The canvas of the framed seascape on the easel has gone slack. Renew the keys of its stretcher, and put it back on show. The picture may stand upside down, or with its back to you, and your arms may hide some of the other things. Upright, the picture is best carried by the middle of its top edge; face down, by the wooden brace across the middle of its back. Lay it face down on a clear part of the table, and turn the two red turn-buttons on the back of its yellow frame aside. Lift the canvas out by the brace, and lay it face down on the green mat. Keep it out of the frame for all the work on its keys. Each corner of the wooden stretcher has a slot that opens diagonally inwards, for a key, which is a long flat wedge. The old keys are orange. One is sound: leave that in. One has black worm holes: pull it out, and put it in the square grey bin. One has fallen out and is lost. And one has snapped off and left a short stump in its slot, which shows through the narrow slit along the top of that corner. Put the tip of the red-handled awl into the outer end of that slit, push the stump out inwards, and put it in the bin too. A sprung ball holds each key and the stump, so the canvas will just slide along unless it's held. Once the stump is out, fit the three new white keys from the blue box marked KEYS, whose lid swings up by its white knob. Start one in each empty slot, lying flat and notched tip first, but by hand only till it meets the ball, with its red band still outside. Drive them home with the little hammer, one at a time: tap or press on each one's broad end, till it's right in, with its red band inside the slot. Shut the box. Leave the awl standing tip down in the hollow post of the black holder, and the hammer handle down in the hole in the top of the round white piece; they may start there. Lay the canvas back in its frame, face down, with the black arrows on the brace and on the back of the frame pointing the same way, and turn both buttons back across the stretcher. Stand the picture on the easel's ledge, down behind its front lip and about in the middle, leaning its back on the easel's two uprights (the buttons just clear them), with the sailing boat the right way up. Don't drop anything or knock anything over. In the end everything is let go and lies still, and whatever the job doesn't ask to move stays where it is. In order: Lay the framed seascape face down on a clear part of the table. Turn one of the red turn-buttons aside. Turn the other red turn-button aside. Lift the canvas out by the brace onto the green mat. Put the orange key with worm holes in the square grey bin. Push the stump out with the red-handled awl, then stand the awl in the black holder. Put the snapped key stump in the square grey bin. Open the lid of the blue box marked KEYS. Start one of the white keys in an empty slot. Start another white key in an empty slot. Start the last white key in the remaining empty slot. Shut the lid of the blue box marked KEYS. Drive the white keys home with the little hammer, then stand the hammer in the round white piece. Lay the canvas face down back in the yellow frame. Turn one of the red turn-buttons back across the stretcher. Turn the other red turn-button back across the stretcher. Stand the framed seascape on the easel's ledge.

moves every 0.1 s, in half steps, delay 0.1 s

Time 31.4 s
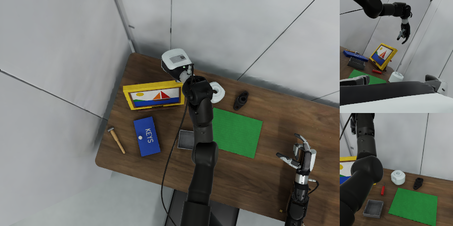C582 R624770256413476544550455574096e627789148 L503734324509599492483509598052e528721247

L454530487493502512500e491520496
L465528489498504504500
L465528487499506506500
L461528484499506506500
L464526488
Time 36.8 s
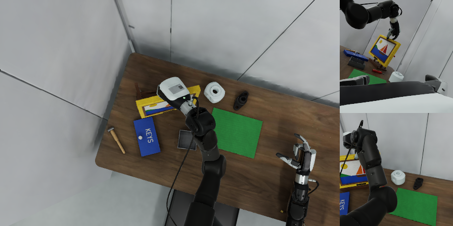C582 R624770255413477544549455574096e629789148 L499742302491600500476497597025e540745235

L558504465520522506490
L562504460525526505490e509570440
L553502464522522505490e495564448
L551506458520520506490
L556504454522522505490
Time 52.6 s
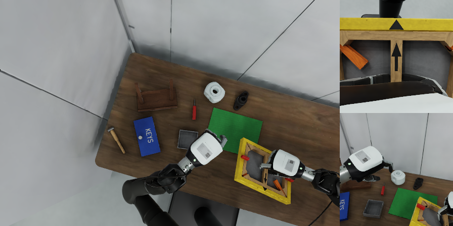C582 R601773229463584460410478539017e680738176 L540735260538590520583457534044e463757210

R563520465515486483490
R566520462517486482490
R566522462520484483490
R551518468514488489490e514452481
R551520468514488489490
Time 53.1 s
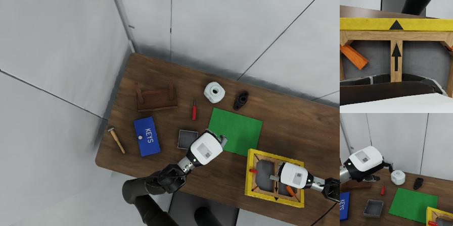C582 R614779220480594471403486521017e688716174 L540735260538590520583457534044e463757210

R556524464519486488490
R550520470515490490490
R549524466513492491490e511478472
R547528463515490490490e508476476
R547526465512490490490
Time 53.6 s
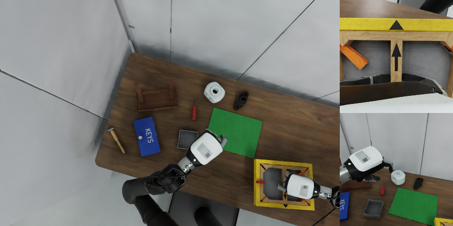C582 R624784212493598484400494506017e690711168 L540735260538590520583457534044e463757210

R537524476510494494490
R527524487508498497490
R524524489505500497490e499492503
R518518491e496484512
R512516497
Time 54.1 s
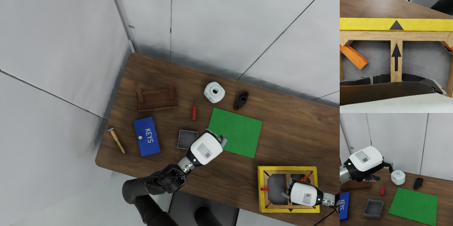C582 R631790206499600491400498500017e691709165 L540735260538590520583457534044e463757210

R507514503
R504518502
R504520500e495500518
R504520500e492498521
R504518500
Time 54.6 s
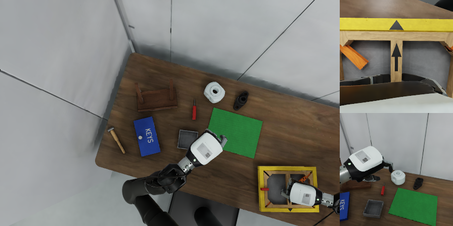C582 R632794206499600492400499499017e691709167 L540735260538590520583457534044e463757210

R505508504
R503502505
R504502502
R504502502
R504500502
R504500502
R504502502
R504502502
R504500502
R504500502
R504502502
R504502502
R504502502
R504510507
R504518510
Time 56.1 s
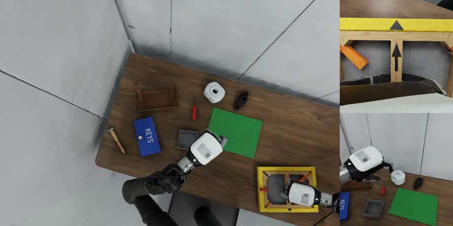C582 R632795206500600491400500499017e690709170 L540735260538590520583457534044e463757210

R503520508500504500490
R502516506
R501516502
R502516503e494504513
R503514501e494502513
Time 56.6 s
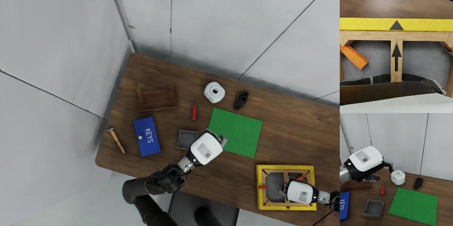C582 R632799208500600492400500500017e689711171 L540735260538590520583457534044e463757210

R503508501500502500514
R504504502
R504504502
R503504501499502498494
R503504501499502498493
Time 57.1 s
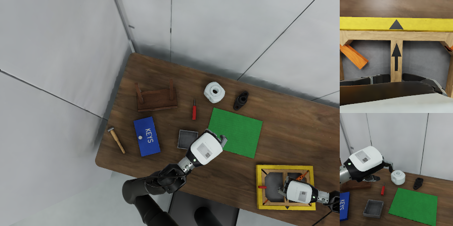C582 R632800208499600492400499500020e688712173 L540735260538590520583457534044e463757210

R504504500
R504504500
R504504500
R504504500
R505500497500502500519
R504496495500502500519
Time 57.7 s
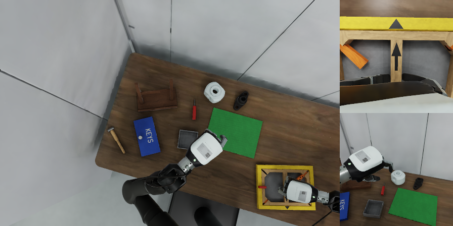C582 R632800208499600492400499501020e688712173 L540735260538590520583457534044e463757210

R504498495500500500511
R503500498499500498505
R504502500
R504502500
R506502498
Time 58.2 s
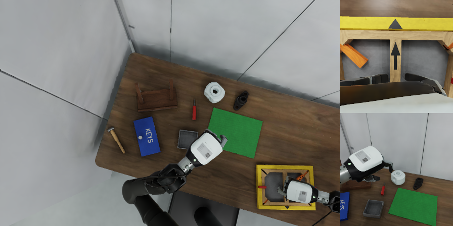C582 R631799208499600493400499500029e689711173 L540735260538590520583457534044e463757210

R506502498
R505502497
R505502497
R505502497
R505502497
R505504497
R505504497
R504502495
R504502495
R505504497
R505480497 L516512488502512503500
R504456495 L530524476505524504500
R508438502498508501500 L542534469506534506500
R514434507498514504500 L543540468506538506500
R524446511493524507500 L547540465506540506496
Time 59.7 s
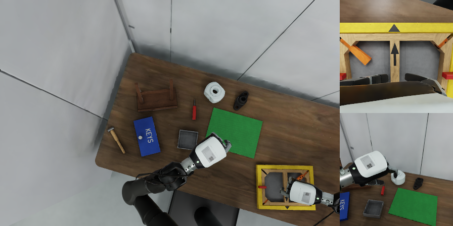C582 R631791208497599490400498503029e690705170 L545739255538591518590459518044e463758209

R530456514489530512500 L547538465506538506500e490488504
R533468514489534512500e505472478 L547536465506538506500e488478510
R535472513489536512500e504474481 L542540466508538509500
R535476511486534511500 L542538466510538508500
R534476512486534511500 L545534466509538506500e474424545
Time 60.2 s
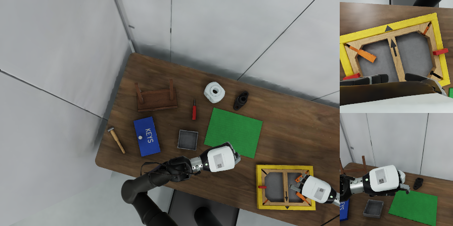C582 R636781211482597483406488531029e691699164 L556748247538592511592464486044e462755211

R534480512486534511500 L542536466508540509495e478408559
R533482510486534511500 L540536470510538512495
R533486507486534511500 L543534470512538511500
R534488509486536511500 L546530468510540508500e532424572
R531492508484536512500e502488485 L547530465510542508500e545426574
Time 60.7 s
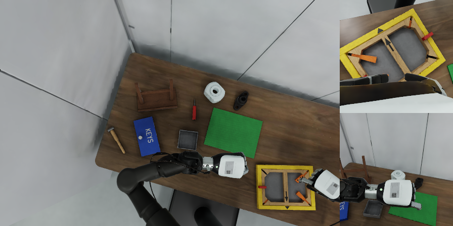C582 R642775215464591480421482559029e692696159 L567758237535593505584471454041e462740223

R530494507485534514500e501490487 L547530470513540509500
R530498507487532513500 L550528470512540507494
R531498508486534511500 L556528464509542506494
R531502508484536512500 L553530464510542508500
R530502507484534512500 L553528464512542507500
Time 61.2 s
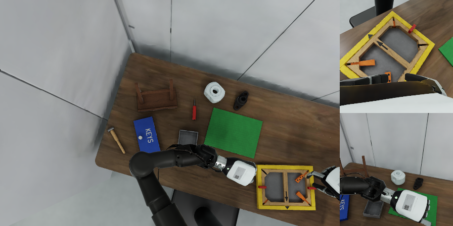C582 R649773219447583482445482582029e693694156 L577767230530595501566480428035e475728237

R528504506484534512500 L553528461512542507500
R528508506484534512500 L553530461512542507500
R526510507485534514500 L553530461510542505494
R526512507485534514500 L553532461509542506494e623462528
R527516504484534512500e503514486 L552532459510542508500e632464520
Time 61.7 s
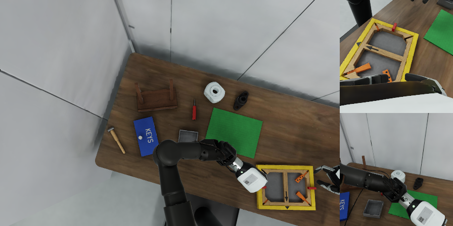C582 R655772223432573492474487596029e693694154 L587776221525597499540489409030e498721247

R525518505486532511500e504514488 L552530462512540507500
R515514502491520508500 L539516475508528505500
R511512498492514505500 L531516478505522504500e582476498
R512510500492514505500 L525518477505522504500e581474496
R512510500493512504500 L526518481507522503500
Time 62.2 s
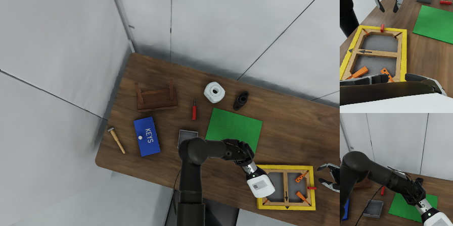C582 R659775225425566500496495600029e693696153 L596782214520598499517495402029e520716249

R510510501495510503500 L525512479506520501500
R506508498497506502500 L516506488504512502500
R503506498 L514506489501510502500e550472492
R503504498 L511506488501510502500e553468490
R502504496 L511508491507512503500
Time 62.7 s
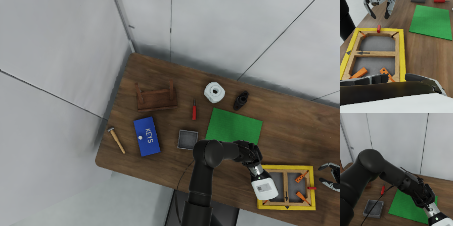C582 R660776225424565503501497600029e693696153 L600785211519598499507497400029e531713248

R502504496 L512506490504512502500
R502504496 L514504489503512501500
R503504498 L512506490503510501500e549478483
R503504498 L506502491501508502500e539476487
L502500499504506502500
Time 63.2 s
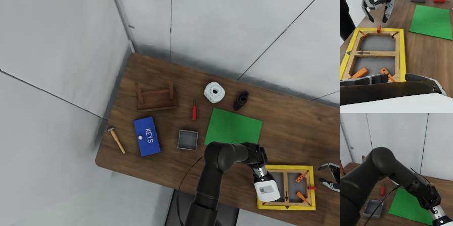C582 R660776225424565503501497600029e693696153 L602787209518598499500499400029e540710245

hold
hold
hold
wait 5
L497520499500492500500
L497536499500486500500
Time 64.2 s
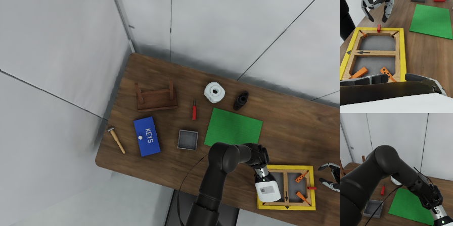C582 R660776225424565503502498600029e693697153 L603787209517599501498501400029e542709245

L494532499500488500500
L493530497498494501500e505514497
L497528499e511510495
L496526500500498500500
L502514496499498498484
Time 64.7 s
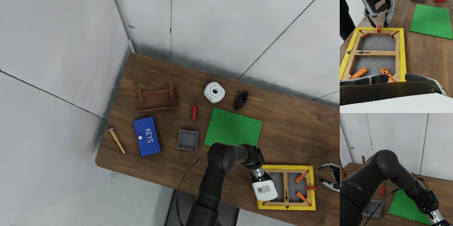C582 R660776225424565503502498600030e693697153 L602794210517599502504501400028e542712244

L505510497500500500484
L505506497500500500484e513500494
L503504498500500500492
L499504498500500500495
L499504498500500500495
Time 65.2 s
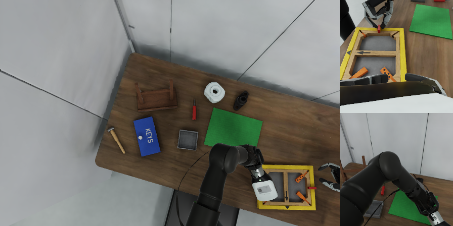C582 R660776225424565503502498600030e693697153 L603795209518598502505501400010e544713244

L499504498500500500495
L501502502500486500495
L501502502500472500495
L498502504501464502495
L495502503500460500495
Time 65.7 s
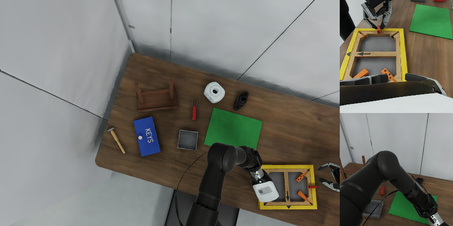C582 R660776225424565503502498600030e693697153 L604795209517598504516501401010e541713245

L493502504500458500495
L492502503497458499495
L492502503497458499495
L492502503498458501495
L491502501498458501495
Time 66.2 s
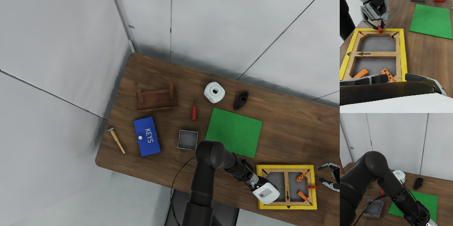C582 R660776225424565503502498600030e693697153 L604795209516598509548501412010e532716247

L491502501498460501495e439558501
L493502500497460499495e437572498
L493502500494456499495
L493502500494456499495
L493500497497458499495e443608470
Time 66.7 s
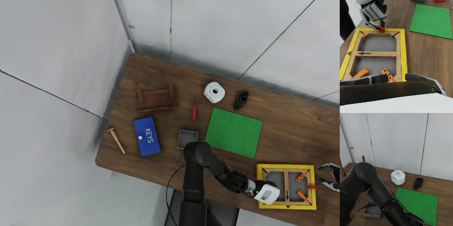C582 R660776225424565503502498600030e693697153 L603795211512598515575501434010e522728246

L494502494494458499495e437630453
L493504493492454498495
L492504488491456496495
L494504487489458498495
L498504485489458498495
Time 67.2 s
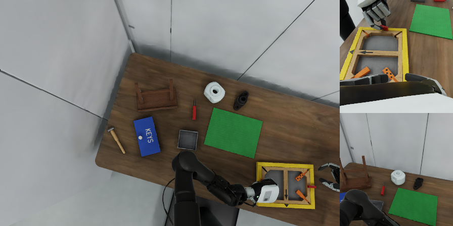C582 R660776225424565503502498600030e693697153 L602795213506598521593502464010e513752236

L498504485492458498495e503604408
L498504482492462498495
L500504481491468496495
L500504481492482498514e506544446
L499504484493494500505e500526467
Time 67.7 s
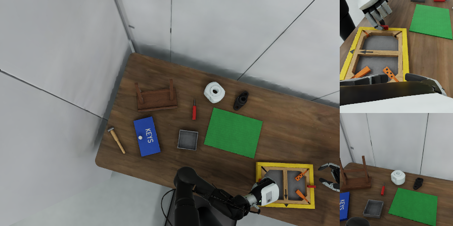C582 R660776225424565503502498600030e693697153 L602795213502598520600500493010e515770221

L498504489
L497504495
L497504495
L497504495
L496502493498500501514
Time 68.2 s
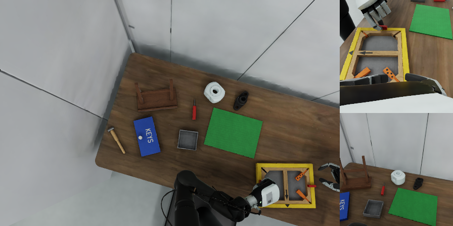C582 R660776225424565503502498600030e693697153 L602795212502598519600499495010e515773217

L495498489498500501514
L496500490498500501509e497518476
L498500494e495516477
L496504498
hold
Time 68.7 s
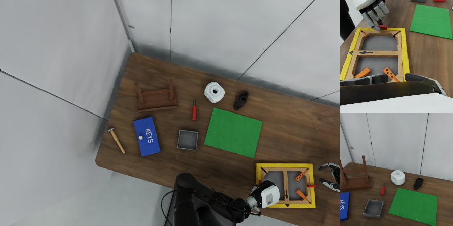C582 R660776225424565503502498600030e693697153 L602795210501598518600500494018e514774215

hold
hold
R478496502501488502500 L497482499
R456492505500476504500 L500466500
R433490507499464506500 L500458500e515512483
R422486512502458506500 L503458501e516518473
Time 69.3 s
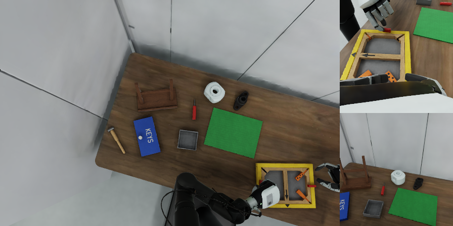C582 R656776225422563495492499600030e693697155 L601791210501598518600500495018e515774214

R421484515503458505500 L501476497
R421486515502458506500e492520539 L500494496
R424488511503458505500e492526536 Le500520467
R424488508508460505500 L498502497e499524461
R429492500508460502500 L500502496
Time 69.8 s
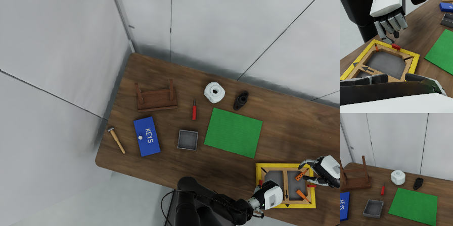C582 R637772227426560470459495591030e691700165 L602787211501598519600500494018e517777210

R432494498510460501500 L500502496
R436492500515462498496e489522531
R439490501518464495500e491524527 Le500510481
R449494506525472494500 Le500512478
R460500509527478490500
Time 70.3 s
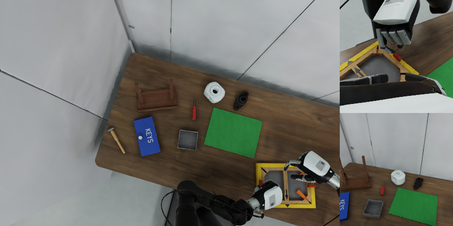C582 R623771227440567456433487573030e689704172 L601787210501598518600500494018e517780206

R479504516527494483500
R495506522529504479500
R512508519525514477500
R524508515521522477500
R538512504515526479500
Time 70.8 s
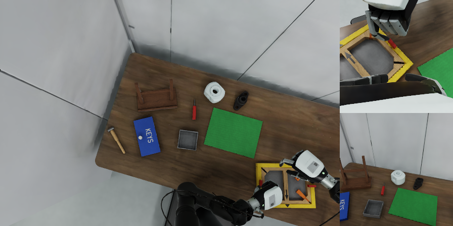C582 R622774232454584473431484570030e688705173 L601787210501598517600500495018e517780204

R543514496510528479500 Le500508486
R548514490506532480500 Le501508483
R550516485504532481500
R553518475504532481500e523622391
R556522469501534480500e506720342
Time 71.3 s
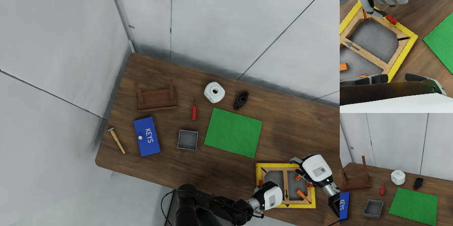C582 R633777233466594491448489584030e690707166 L601787210501598517600500494018e517781202

R572524454501544483500
R600528441500558478500
R607526441499558479500e454710332
R627532424498568478500 Le502506485
R639536409495572477500 Le501508483
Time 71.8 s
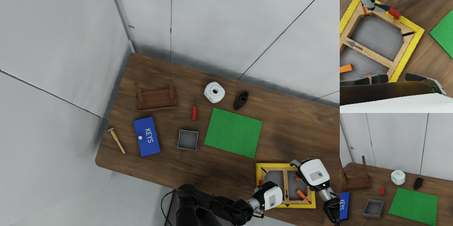C582 R635779229474597496454491589030e690733151 L602787210501598518600500494018e517782202

R611532417495560484500
R579528426493544493500e446590397
R542524443494530499500e458560430
R526516459500520496500
R522512464500518496500
